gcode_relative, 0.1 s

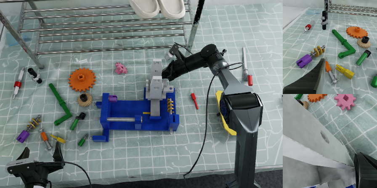R 472 -96 54, 4 77 -64, 80 -41 -44, 0. L 175 314 134, 93 10 -35, 12 -99 4, 95. Camera -8 -1 899, 43 -1 -90, -5 -100 -1

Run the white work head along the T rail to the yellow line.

T1 G91 G1 X0.9 Y1.6 Z-0.4 A0.5 B-0.5 C-0.6 S0.0
